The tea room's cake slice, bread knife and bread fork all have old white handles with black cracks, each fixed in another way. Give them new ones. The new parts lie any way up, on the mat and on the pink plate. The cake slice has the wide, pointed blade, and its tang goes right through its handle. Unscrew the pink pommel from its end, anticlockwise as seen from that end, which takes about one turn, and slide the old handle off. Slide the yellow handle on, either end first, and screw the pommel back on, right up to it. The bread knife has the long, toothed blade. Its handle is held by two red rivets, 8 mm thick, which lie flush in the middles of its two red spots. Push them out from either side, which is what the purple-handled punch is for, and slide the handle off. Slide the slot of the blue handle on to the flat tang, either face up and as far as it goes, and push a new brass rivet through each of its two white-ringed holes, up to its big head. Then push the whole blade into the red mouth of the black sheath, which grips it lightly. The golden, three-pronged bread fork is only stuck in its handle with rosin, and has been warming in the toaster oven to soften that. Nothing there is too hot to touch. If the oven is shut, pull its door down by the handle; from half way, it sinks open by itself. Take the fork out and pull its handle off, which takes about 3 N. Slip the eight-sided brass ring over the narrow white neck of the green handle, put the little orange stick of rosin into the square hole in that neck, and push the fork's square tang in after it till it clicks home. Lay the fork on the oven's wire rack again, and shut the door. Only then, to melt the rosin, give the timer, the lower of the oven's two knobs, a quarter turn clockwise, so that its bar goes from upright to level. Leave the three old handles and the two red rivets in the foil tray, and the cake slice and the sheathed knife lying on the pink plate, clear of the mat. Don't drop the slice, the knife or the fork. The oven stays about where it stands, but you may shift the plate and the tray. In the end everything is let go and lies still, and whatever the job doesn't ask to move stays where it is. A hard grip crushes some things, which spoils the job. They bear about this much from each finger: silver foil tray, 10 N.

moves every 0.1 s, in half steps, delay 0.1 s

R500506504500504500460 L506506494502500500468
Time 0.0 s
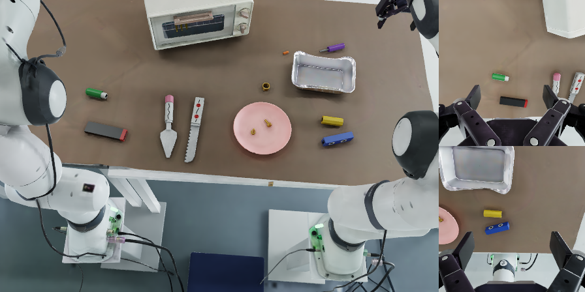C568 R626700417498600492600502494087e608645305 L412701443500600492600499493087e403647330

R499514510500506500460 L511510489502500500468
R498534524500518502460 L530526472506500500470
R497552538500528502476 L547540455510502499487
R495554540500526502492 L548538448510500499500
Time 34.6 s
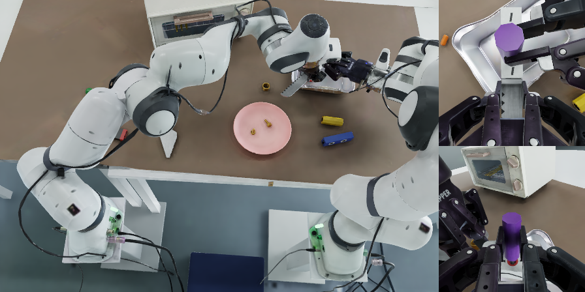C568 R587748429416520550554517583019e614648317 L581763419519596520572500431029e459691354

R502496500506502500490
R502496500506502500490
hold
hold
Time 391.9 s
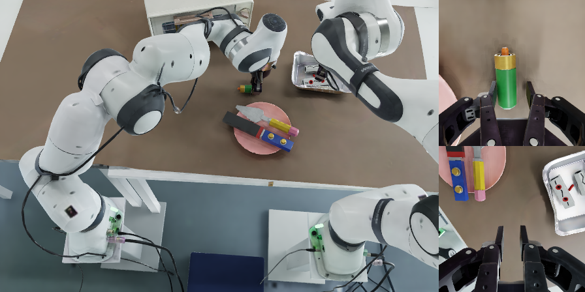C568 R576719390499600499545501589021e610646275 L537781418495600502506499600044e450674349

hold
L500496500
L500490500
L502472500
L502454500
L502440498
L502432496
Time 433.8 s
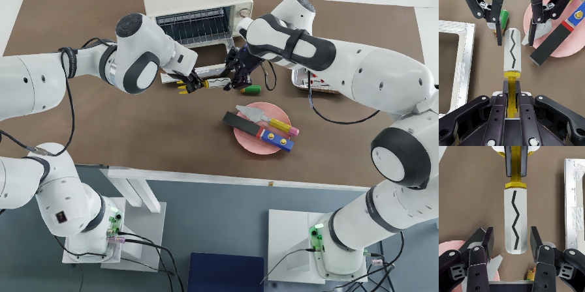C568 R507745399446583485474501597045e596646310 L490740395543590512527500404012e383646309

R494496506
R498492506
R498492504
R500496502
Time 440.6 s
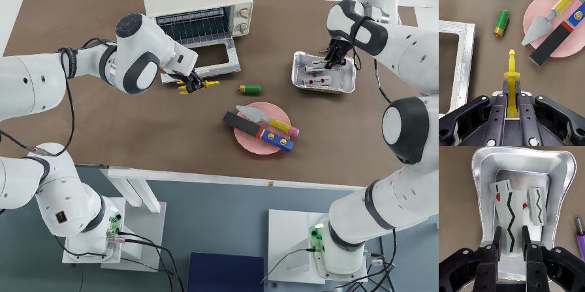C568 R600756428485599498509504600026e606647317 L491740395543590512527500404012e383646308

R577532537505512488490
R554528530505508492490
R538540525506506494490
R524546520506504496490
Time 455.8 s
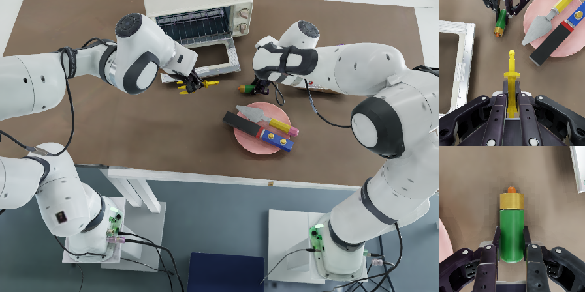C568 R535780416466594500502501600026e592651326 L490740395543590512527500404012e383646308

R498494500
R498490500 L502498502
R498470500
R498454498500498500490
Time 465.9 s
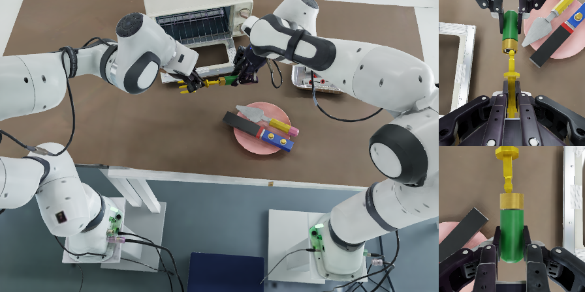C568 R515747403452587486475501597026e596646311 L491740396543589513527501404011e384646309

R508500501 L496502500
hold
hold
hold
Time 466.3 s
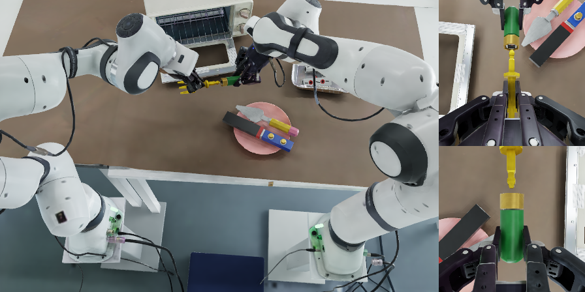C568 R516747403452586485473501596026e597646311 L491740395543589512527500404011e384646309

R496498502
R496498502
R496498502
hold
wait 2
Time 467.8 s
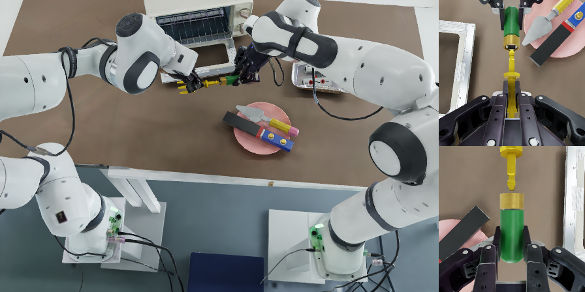C568 R515746403451586485472501596026e596646312 L491740396543590512527500404011e384646309

R494494494
R496496496
R496496496
R498496496
R498496498
R498496498
R498496498
R498496498
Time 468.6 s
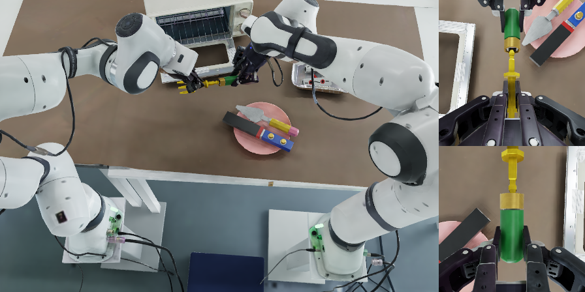C568 R514746402451586484472501596026e596646312 L491740396543590512527500404011e384646309

hold
hold
R504498500
R504498498
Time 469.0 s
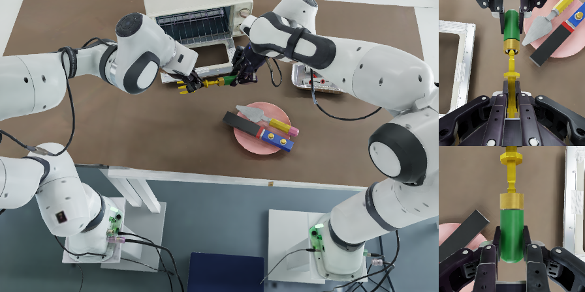C568 R513746403451586485472501596026e596646311 L491740396543590512527500404011e384646309

R506498498
R506500498
R506500498
R506502496
R504502496
R504502496
R502500496
R498500496
R494500496
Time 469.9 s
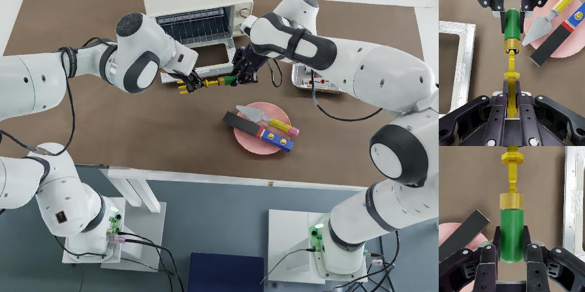C568 R514746402451586486473501596026e596646311 L491740396543590512527500404011e384646309

R490498497
R486498497
R484496495
R480496495
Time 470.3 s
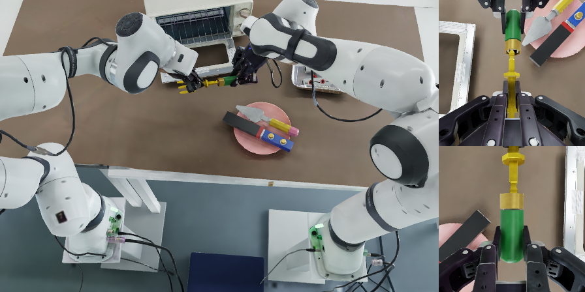C568 R513746402452586486473501596026e596646311 L491740396543590512527500404011e384646309

R476494496
R473494494
R471494492
R471492492
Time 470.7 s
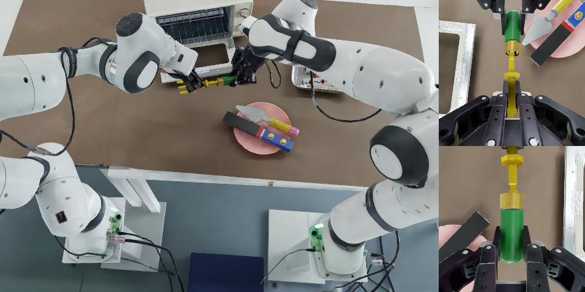C568 R513746402452586486474500596026e596646310 L491740396543590512527500404011e384646309

R471492492
R473492492
R473492492
R473492492
R473492494
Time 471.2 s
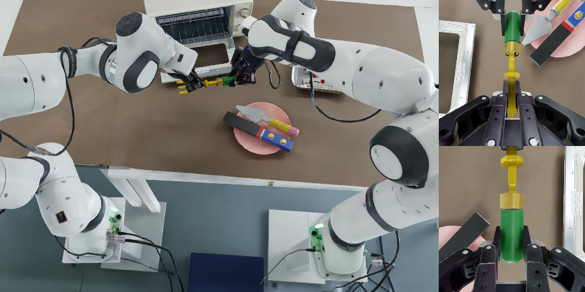C568 R512746402452587487474500597026e596646310 L490740395543590512527500404011e383646308

R477492494
R486494497
R496498504
R500500506
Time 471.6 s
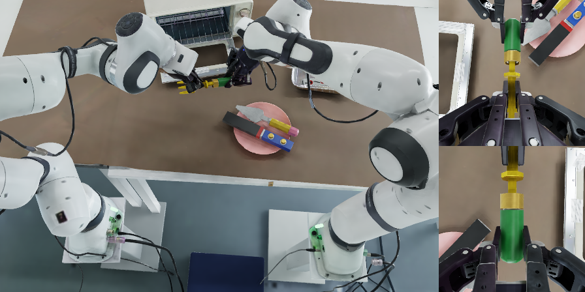C568 R509745400452586487473500596026e596646310 L491740395543590512526500404012e383646308

R502500506
R502502504
R502502504
R502502504 L500504502
R502504504 L498504502
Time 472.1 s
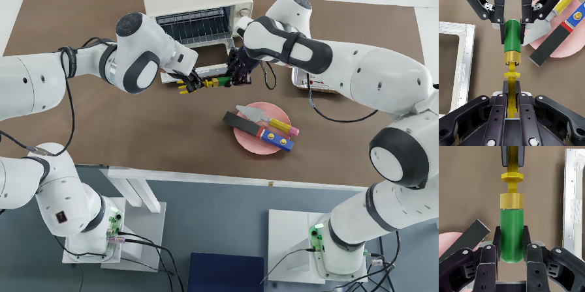C568 R509744401451586486473500596026e596646310 L491739395543589512527500404012e383646308

R502504504 L498504500
R502504502 L498504500
R502502502
R504502502
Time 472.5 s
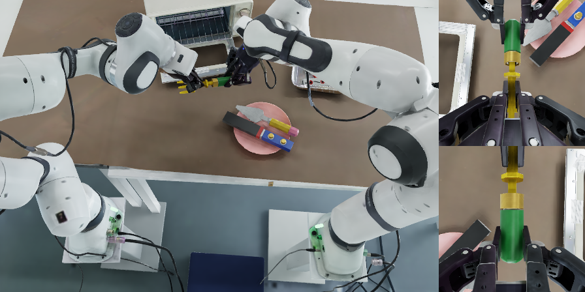C568 R509745401451586485473501596026e595646311 L491740396543589512527501404012e383646308

R504500502
R504500502
R502500502
R500500500
R494500498
R488498497
R482496495
R473496494
R467494492
R463492491
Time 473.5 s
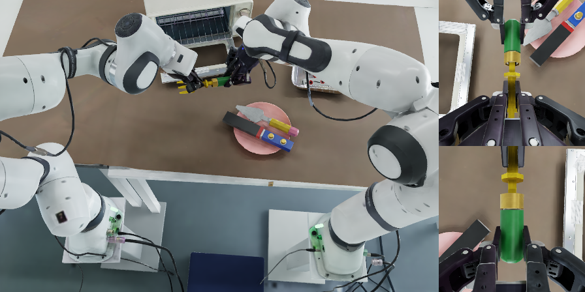C568 R508745401452586485472501596026e595646311 L491740396543589512527500404012e383646308

R463492491
R463492491
R463492491
R463492491
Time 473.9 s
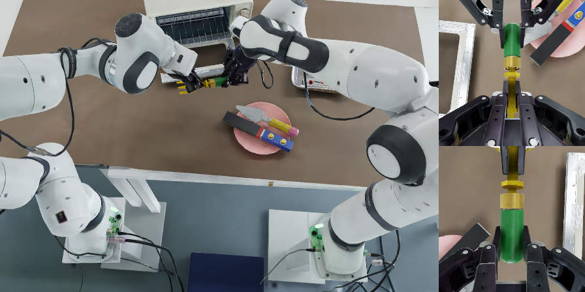C568 R506745400452587485471501596026e595647312 L490740396543589512527500404012e383646308

R463492491
R467492490
R471492492
R475492494
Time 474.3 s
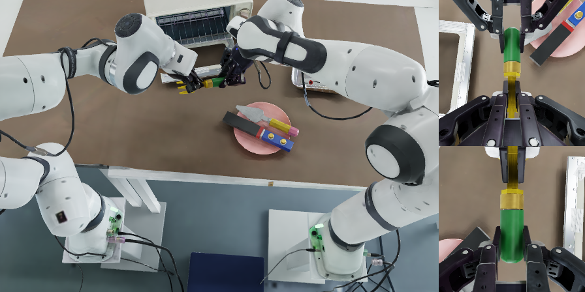C568 R504744400452587485471501596026e594647312 L490740395543589512527500404012e383646308

R477492494
R477494494
R477494494
R477494494
R479494493
R479494493 L504498498
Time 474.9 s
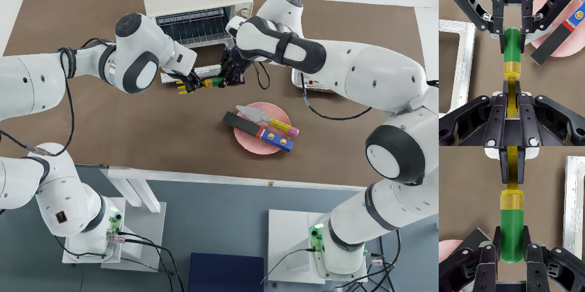C568 R504744400453587485472501596026e594647312 L490740396543590512527500404012e383646308

R481492493 L506498498
R481492493 L506498498
R481492493 L506498498
R481492493 L506498498
R481492493 L506498498
R481492493 L506498498
R481492493 L506496498
R481492493 L506496498
R481492493 L506496498
R481492493502502504518 L506496498
R481492493502502504518 L506496500
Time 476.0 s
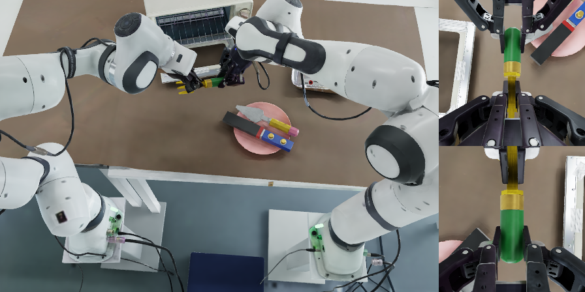C568 R504744400453587485472501596026e594647312 L490740396543590512527500404012e383646309

R481492493502502504518 L506496498
R488496495502502502512 L508496497
R508506501 L508492499
R523512508 L508488499
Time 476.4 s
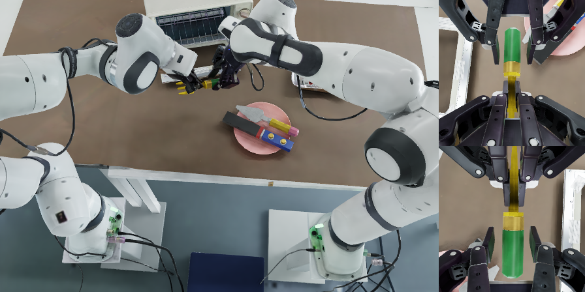C568 R498742398451586486472500596044e593647312 L490741395542590512527500404012e384645309

R527512508 L506488502
R524512504 L504490502
R516508501 L500494502
R510504497
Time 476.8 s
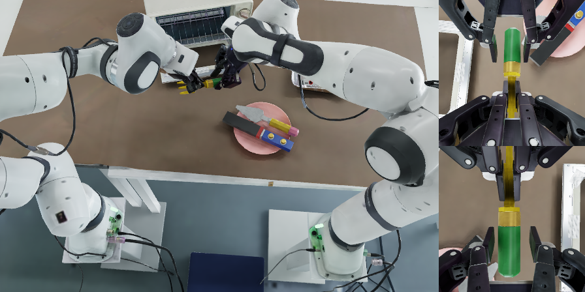C568 R501743399452586486474501597044e594647312 L491740396542590512527500404012e384645309

R504500496
R504492498 L496500502500498500490
R506486498 L496500506500494500490
R518468501 L491504519500482502490
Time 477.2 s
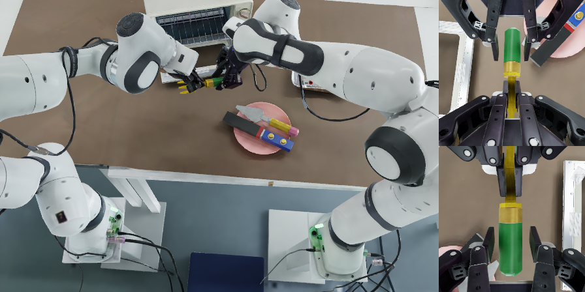C568 R502744399452586487474500596044e594646311 L491740396543590512528500404012e384645309

R530454502502498498500 L488508531500472504490
R548440501501498490500 L481514543501460508490
R562430500503498480500 L476522556503454512490
R576428499506496468500 L475526564503450514490
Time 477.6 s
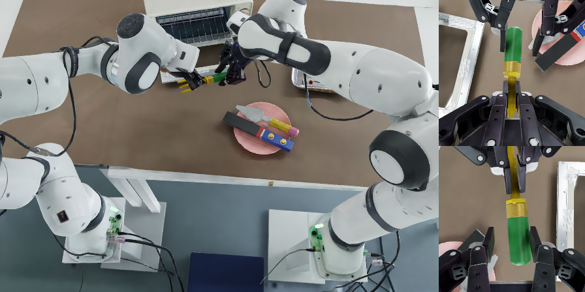C568 R506737401453587489473498596044e596646308 L491739399540590518543499410012e387645308

R584428498507500457500 L471530572503448514490
R562446500504502466500 L480524556503464510490
R562450502505502464500 L482522555505464510490
R571454505507502457500 L482520555505462508490
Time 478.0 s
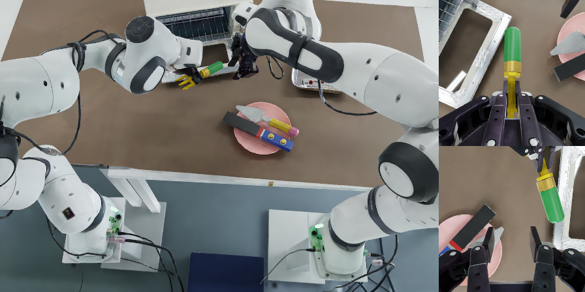C568 R516728400467594492472498596044e598644302 L488742406532591527562501422012e393644307

R559466508505502464500 L483516547505468508490
R561458510509502461500 L482518551506466506490
R569456513511502457500 L480518558506460506490
R570460521517498459500 L477520564508454505490
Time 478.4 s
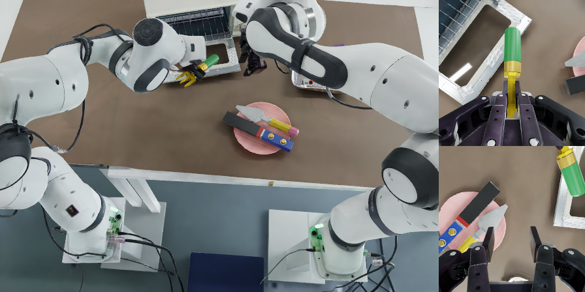C568 R524724400484599496470499595044e599644300 L486744411525591534576504435012e398644308

R564464529523492462500 L477522568510450505490
R551482540528484470500 L479524570510450503490
R541496547532478476500 L479524570512450501490
R532510556537472481487 L479524570512450499490
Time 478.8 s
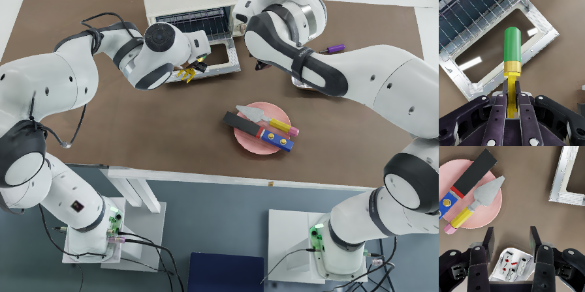C568 R531720404498600507463492593044e599644298 L484746419514589544590507458012e404644310

R528522560539466483487 L479522572514450499490
R528526558539464483488 L479522570514450497490
R528526556539464483500 L477520570516452497490
R528522554539464481500 L475522570516452497490
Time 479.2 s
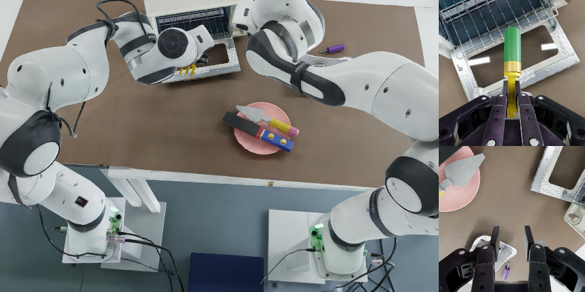C568 R533724413500597525448479582031e600644297 L482748427505585553598505483012e408644315

R526520554541464479500 L473520570516450497490
R526518554540464477500 L471520572518454497490
R522518555540464477500 L471520576518456497490
R522518555538464475500 L472522582514466499490
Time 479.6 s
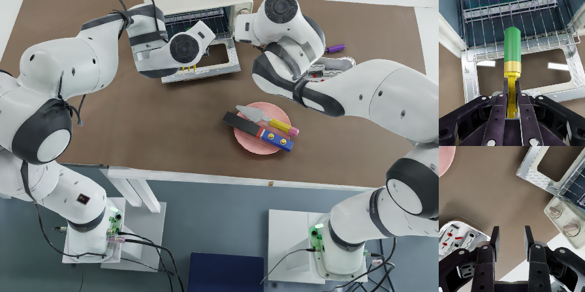C568 R536728421502590544432469567031e600644296 L480750435495580560600501507012e412646321

R520518555538466475500 L470526588510474501490
R516520557538466473500 L469528598506484504490
R512522559536468473500 L468530607504488504490
R506526562536472473500 L468532609502494506490
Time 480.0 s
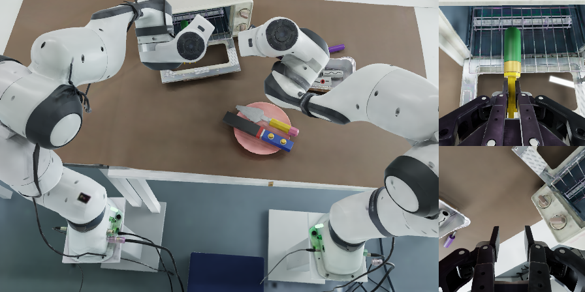C568 R540731428504579561417468546031e600644297 L477752446490578562598498518012e415648330

R501530564534472473500 L468534609502496506490
R497534568534474473500 L471532596502498506490
R495536573532474476500 L476532586
R493532577532476474500 L479530570
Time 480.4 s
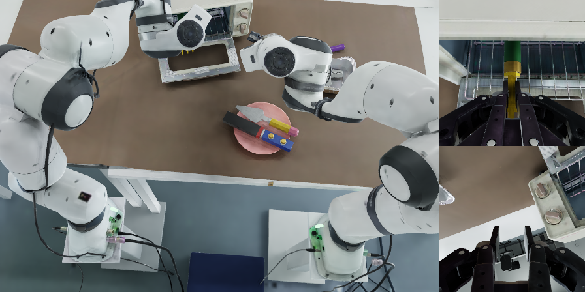C568 R543735434506566575407476529031e598644301 L474756458488577562598498521012e417651338

R490526583532476474500 L482528555502502506490
R485514571525484482500 L483520539502504506490
R485512571525486484500 L484518529
R487506569525488484500 L484516523
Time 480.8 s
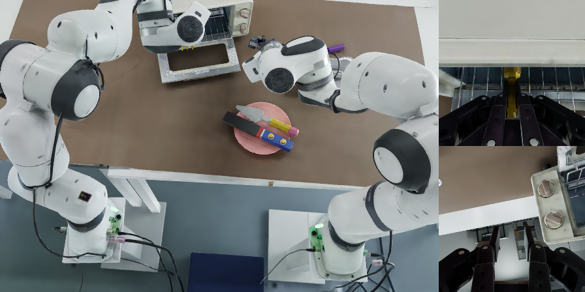C568 R544740440505555583402485516031e598645308 L474759463488577562598499520012e418654343

R489506567525488484500 L481516521
R488504559519492489500 L481514519
R486502555517494491500 L481514519
R484500553517494491500 L481514517
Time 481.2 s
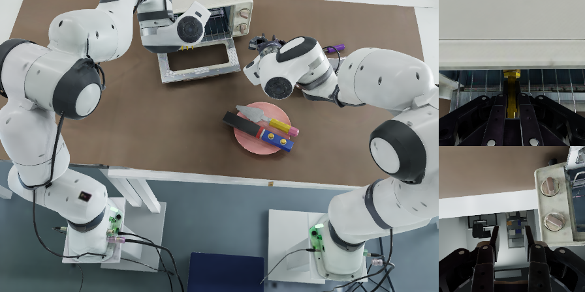C568 R545741444506548587401493510031e597646312 L474760463488577563598499519012e418654344

R484500553519494491500 L481514517
R484500551520494493500 L481516517
R483500549518494495500 L481516517
R481500547516494495500 L483516515
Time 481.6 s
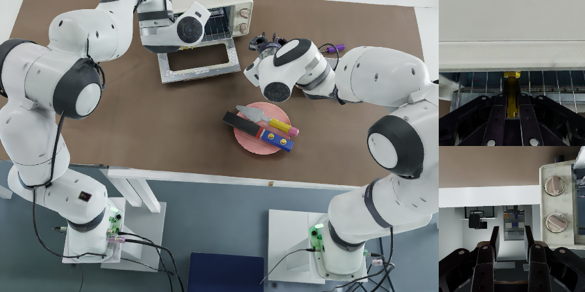C568 R545742447506543590400498508031e597647315 L473760464488576563598500519012e418654344

R481498547514494497500 L491512509
R479496544512494499500 L496508504
R477494540510496501500 L500504500
R478494536510498503500 L500504498498500500518
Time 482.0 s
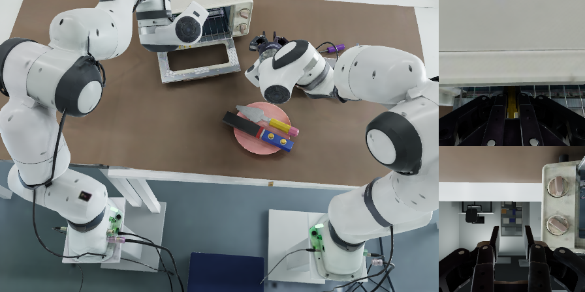C568 R546743448506540591400501506031e596648317 L472761466487576563598500519012e418655345

R478492536508498503500 L500504498498500500518
R478492534508498503500 L500504498498500500518
R478494534508498503500 L500504498498500500508
R480496530506498504500
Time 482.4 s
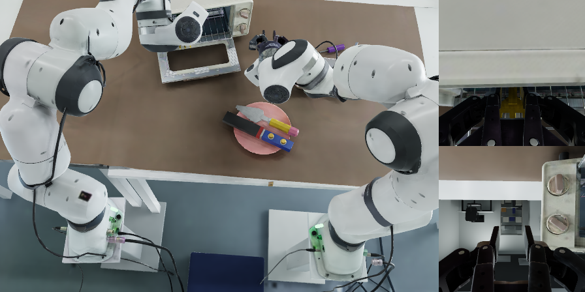C568 R545742450506538592400501506031e596648318 L472762466487577563598501519029e418655346

R485502521 L502494498
R491502513 L502490498
R496500504 L502490498
R500496498 L502492496
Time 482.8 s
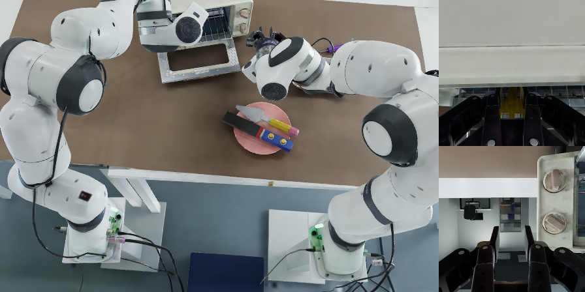C568 R543743454505537593400499505031e596649321 L472762466487577563598500519029e418655346

R502494494 L500494496
R501494492 L500496494
R504494494 L500496494
R504494494 L500496494
R506494494 L498496494
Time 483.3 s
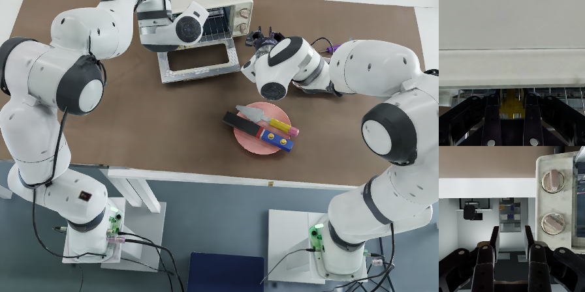C568 R542743454504537593400499505031e596649322 L472762466488577563598500519029e418655346

R506494494 L496496496
R506494494 L496498496
R506494494 L496500496
R506494494 L496502494
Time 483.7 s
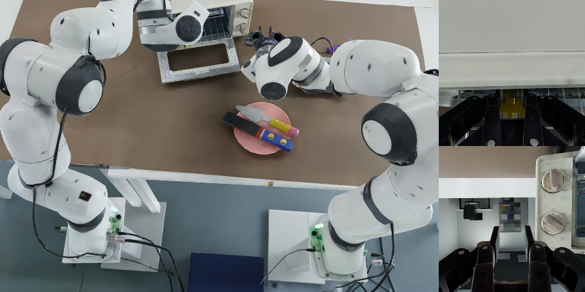C568 R542743454504537593400499505031e596649321 L472761466488577563598500519029e418655346

R506496494 L496502494
R506500494 L496502496
R504502494 L496500498
R504502496
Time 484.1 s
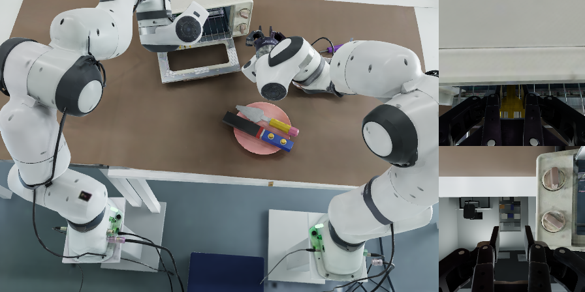C568 R543742453504537593400499505031e596649321 L472762465488577563598500519029e418655346

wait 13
L502496496
L503492492
L505476480
L508462465
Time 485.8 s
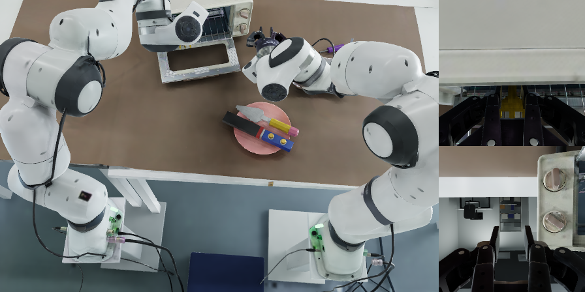C568 R543742453505537593400500505031e596649320 L472761465487577563598500519029e418654344

L506446445502498502500
L505434429504496502500
L498440412506490504500
L493448400508486505500
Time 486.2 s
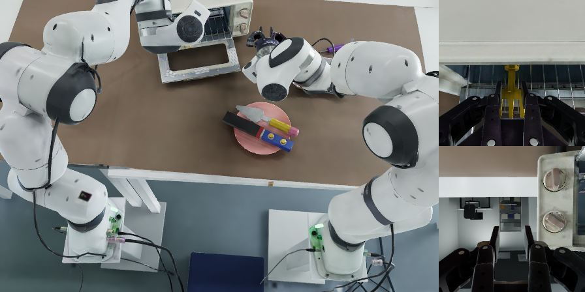C568 R543742453505537593400500505031e596649320 L473753458486576563598501521029e416651337

L491462408510486503500
L491480404512484501500
L487494405512482501500
L485504407514482503500
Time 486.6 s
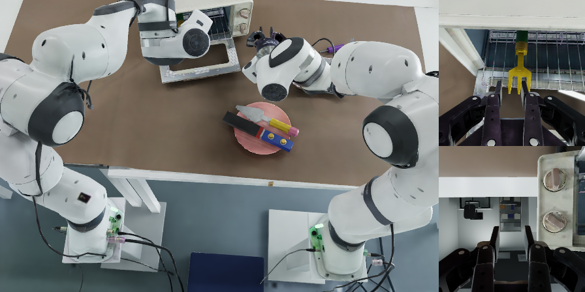C568 R543742453505537593400500505032e596649320 L472749444479574564596503528029e414647327

L487510409516482503486
L489514409518482503486
L492516412520484503487
L492524416520484503500
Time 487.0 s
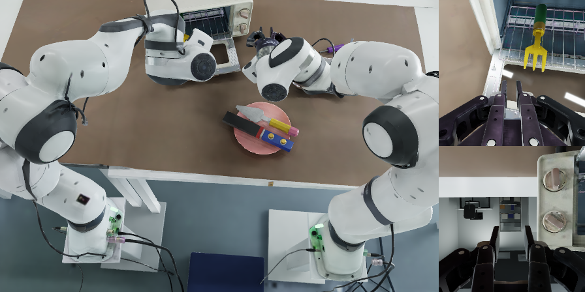C568 R543742453505537593400500505032e596649320 L469753429470570565592504538015e414646320

L492530422522484502500
L495534430522486502500
L498546442522488500500
L500558450520488501500
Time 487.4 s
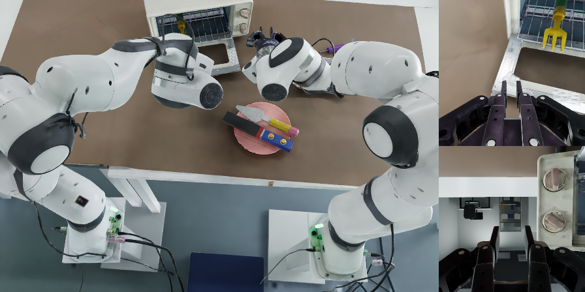C568 R543742453505537593400500505032e596649320 L466759417462564566588504546015e415645317

L506556466518490499500
L511564487514492499500
L516566505512496499500
L519560513510498497500
